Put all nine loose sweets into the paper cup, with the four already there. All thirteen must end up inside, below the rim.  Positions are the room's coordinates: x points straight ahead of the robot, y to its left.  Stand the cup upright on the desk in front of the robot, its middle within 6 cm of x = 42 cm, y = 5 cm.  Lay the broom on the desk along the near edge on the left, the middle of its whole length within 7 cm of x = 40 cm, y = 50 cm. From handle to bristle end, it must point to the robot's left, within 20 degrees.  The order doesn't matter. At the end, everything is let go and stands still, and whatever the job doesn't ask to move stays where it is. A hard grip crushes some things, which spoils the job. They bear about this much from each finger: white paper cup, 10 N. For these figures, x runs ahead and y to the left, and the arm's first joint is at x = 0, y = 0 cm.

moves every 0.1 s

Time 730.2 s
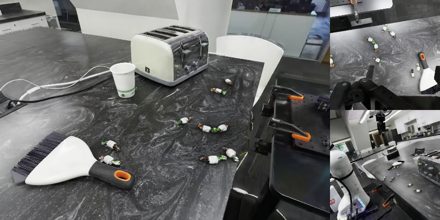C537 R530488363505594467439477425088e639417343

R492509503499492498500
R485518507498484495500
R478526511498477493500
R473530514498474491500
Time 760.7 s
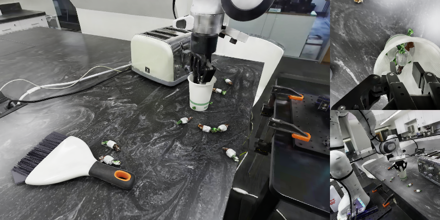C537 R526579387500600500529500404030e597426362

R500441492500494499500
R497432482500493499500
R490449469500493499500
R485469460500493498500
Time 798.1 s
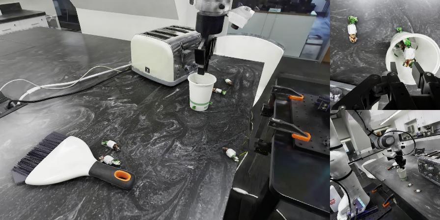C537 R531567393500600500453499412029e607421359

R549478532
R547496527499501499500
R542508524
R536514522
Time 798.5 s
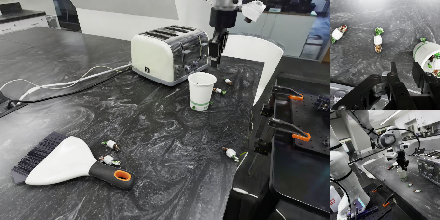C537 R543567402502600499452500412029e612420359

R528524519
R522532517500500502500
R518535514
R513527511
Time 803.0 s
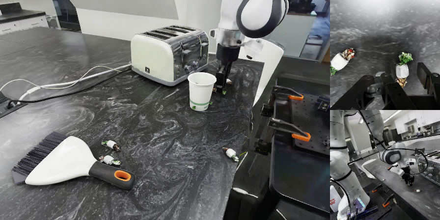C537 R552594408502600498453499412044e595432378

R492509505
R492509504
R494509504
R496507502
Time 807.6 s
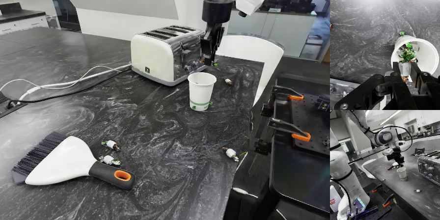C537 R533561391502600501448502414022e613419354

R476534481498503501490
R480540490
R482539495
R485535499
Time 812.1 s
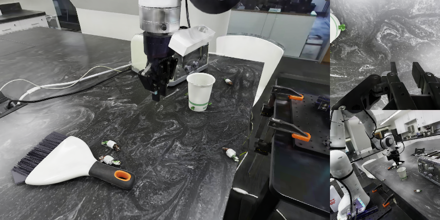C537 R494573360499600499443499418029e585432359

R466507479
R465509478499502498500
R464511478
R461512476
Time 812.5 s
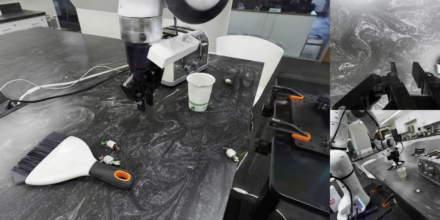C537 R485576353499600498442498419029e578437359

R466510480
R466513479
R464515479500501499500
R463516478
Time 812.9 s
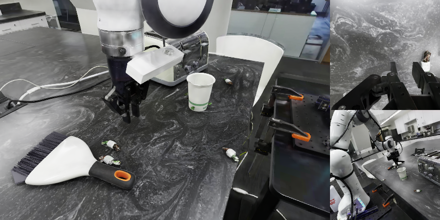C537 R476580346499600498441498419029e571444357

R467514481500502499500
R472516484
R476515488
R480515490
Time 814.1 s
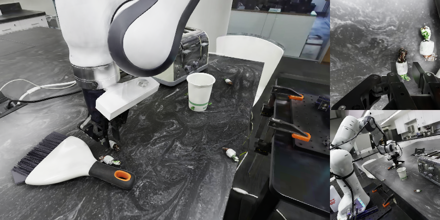C537 R464592338499600498440498420029e560458353

R494499498
R496497499
R497496500
R497495499
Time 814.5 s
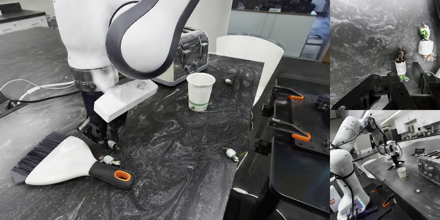C537 R463593338499600498440498420029e559459353

R498495499
R498496499
R499497499
hold
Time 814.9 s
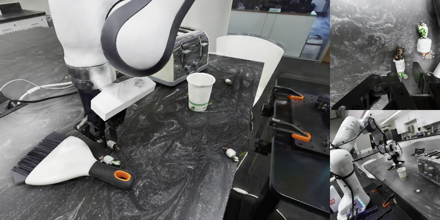C537 R462592338500600499440499420029e559459353

hold
hold
hold
R500504500499501500514
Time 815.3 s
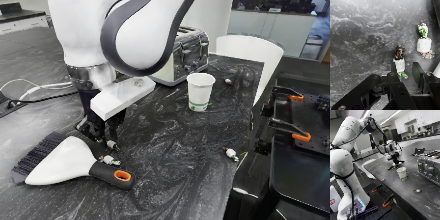C537 R462592338500600499440499420031e559459353

R500507501499501500514
R499509501500501500511
R498511502
R497511503
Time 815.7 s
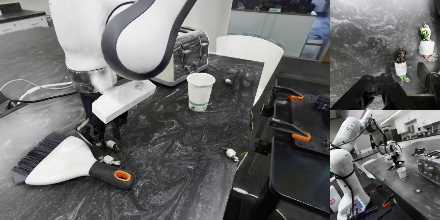C537 R463594338501600498439500420044e559460353

R496511503
R496508502
R496505501
R496502501
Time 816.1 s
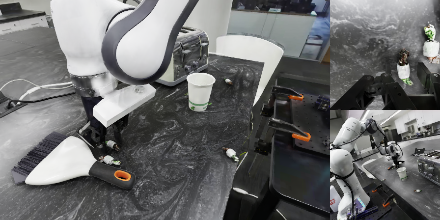C537 R463596338502600498439500421044e558462353

R495500501
R496500501
R496500501
R497501500
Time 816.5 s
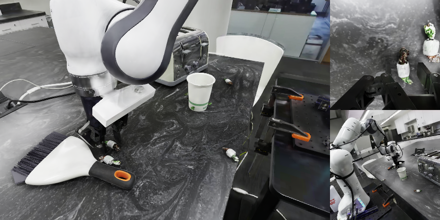C537 R463596339502600499439500421044e558462353

R497501500
R498501500
hold
hold
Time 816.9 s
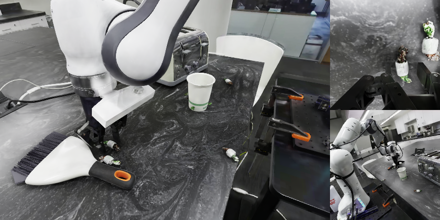C537 R462597339500600499439499421044e558462353

hold
hold
hold
R501499500500500500460
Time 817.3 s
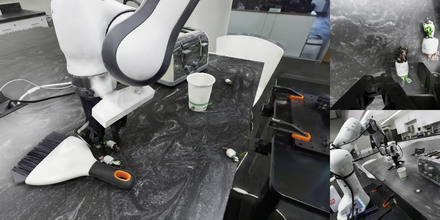C537 R462597339500600499439499421042e558462353

R501499500500500500460
R501499500500500500460
R501499500500500500469
R501499500500500500478
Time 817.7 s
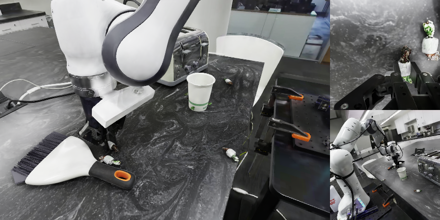C537 R462597339500600499439499421021e558462353

R501499500500500500479
R510481506500501500479
R518462512
R529455519
R538454524500502499490
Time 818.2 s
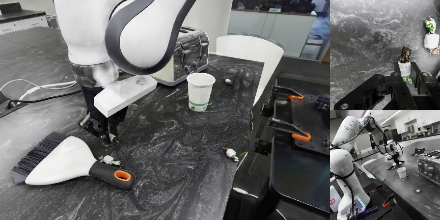C537 R464590342499600500438499421021e561457354

R546459525
R541471518499502498490
R542475516
R542477516498501499490
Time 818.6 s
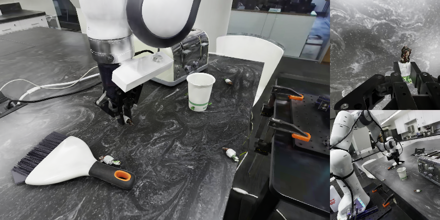C537 R473582349501600501436501423021e568447356

R545476518497501500490
R537478515
R539477516498501500490
R540476517
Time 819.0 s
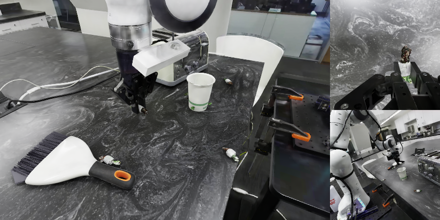C537 R482578356501600501435501424021e575440357

R544475518498501500490
R536479514
R538479515
R539479516498501500490
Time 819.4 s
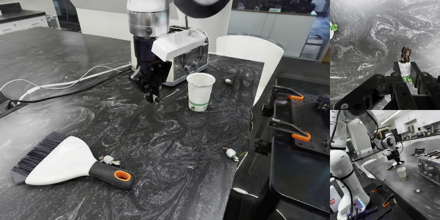C537 R492574362501600501433501425021e582433358

R543478519
R535480515
R536480516498501501490
R538480517
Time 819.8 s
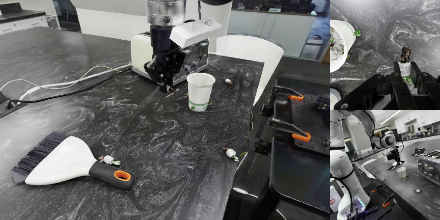C537 R501570368501600501432501427021e590428358

R542480520498501501490
R535483516
R536484518
R538485519499501501490
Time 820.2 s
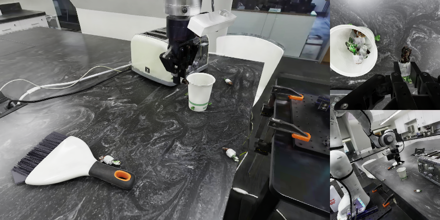C537 R510566374502600500431501428021e597424358

R542486522
R534487518
R534495518500501501490
R534503518
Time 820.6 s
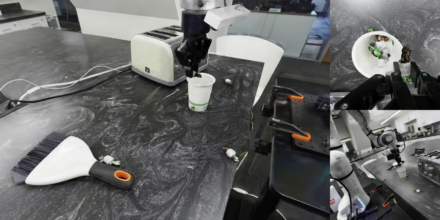C537 R520565381502600500429501429021e603422357

R535509519500501501490
R527517514
R516519508
R507519502
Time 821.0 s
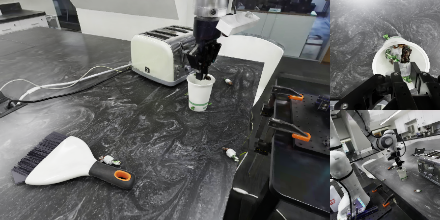C537 R528570385501600500428501431021e604422358

R501519500
R499518501
R499516502
R499514503
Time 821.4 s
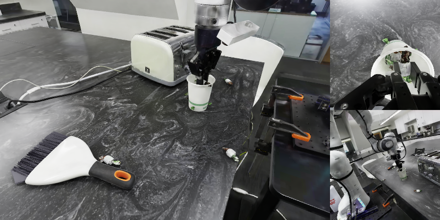C537 R528575384501600500428500431021e601423360

R499512503
R498511503
R498511503
R497508503
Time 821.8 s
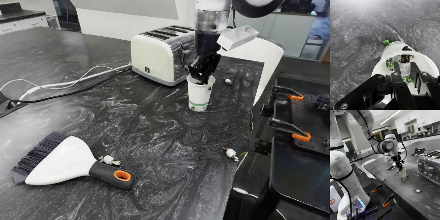C537 R529578384501600500428500430021e599424361

R497506502
R496503502
R496501502
R496500502
R496500502
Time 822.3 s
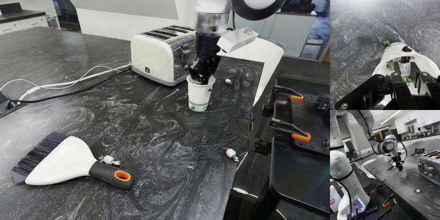C537 R529579385501600500429500430021e598425362

R496501502
R497501502
R498501501
hold
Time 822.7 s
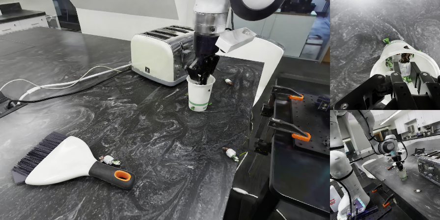C537 R528579385501600500429501430021e597425362

hold
hold
hold
hold
R501499500499500500514
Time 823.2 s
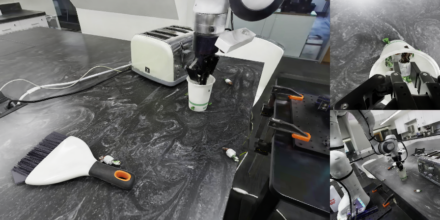C537 R528579385501600500429501430021e597425362

R501499500499500500509
R501477501499501500509
R500455502499502500500
R505446485499503500500
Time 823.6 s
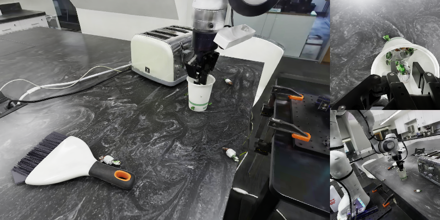C537 R527575386501600500428501431029e600424361

R510442467499503500500
R516461451499503500500
R521480444499503500500
R524497443499503500500
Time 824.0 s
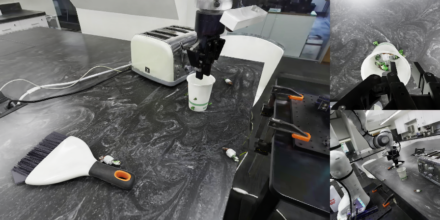C537 R527565375500600500426500432029e610420353

R524508446499504500500
R521512450499504500500
R518514452499504501500
R516516453499504502500
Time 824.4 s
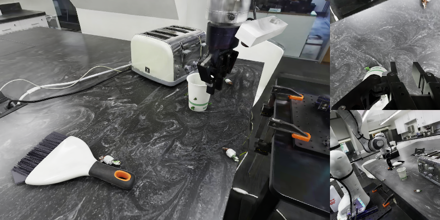C537 R533569361502600500425502434029e611419350

R514518454499504502500
R514521454499504502500
R513525455499504501500
R512527457500504501500
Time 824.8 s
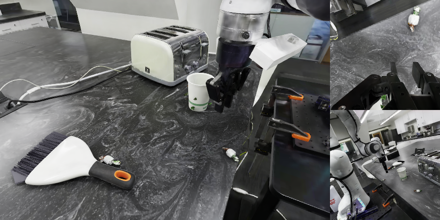C537 R536574347501600500422501437029e608420348

R511527461500503501500
R509522470
R508520475
R506519480499502501500
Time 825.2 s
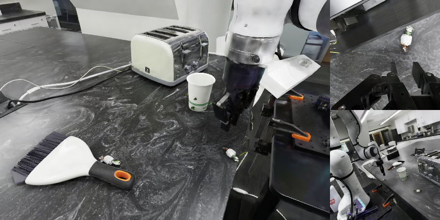C537 R539580338501600500421501438029e602422348

R505517483
R504516486
R503514488
R502512490
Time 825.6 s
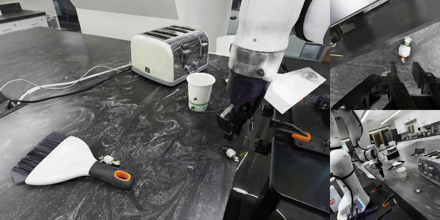C537 R540585335501600500421501439029e597424348

R501510490
R500509491
R500509491
R500508491499501501500
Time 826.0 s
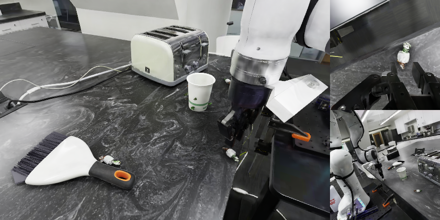C537 R541587333501600500420501439029e595425348

R499506493
R499504495
R498502497
R498501498
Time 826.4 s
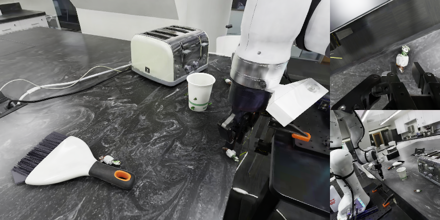C537 R541588332501600499420500440029e593426348

R499501498
R500501498
hold
hold
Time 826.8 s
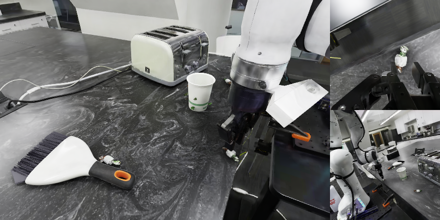C537 R540588331500600499420500440029e593426347

hold
hold
hold
R500506500500500500514
R500511500501500500514
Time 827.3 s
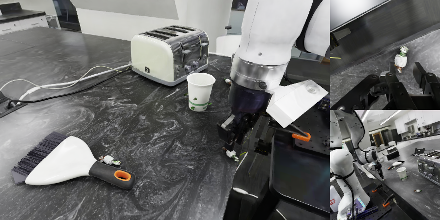C537 R540589331500600499420499440037e592426347

R500515500501500500511
R500516500
R498515499
R497514500
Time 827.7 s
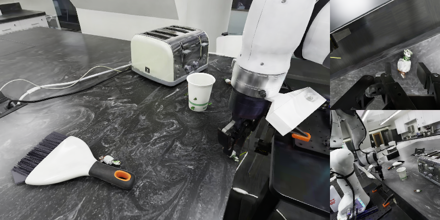C537 R541593331500600500420500440044e588429346

R497512500
R497512500
R497510500
R497507499
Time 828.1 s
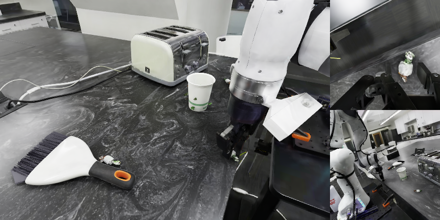C537 R541596331500600500420500440044e585431345

R497504499
R497502500
R497501500
R497500500
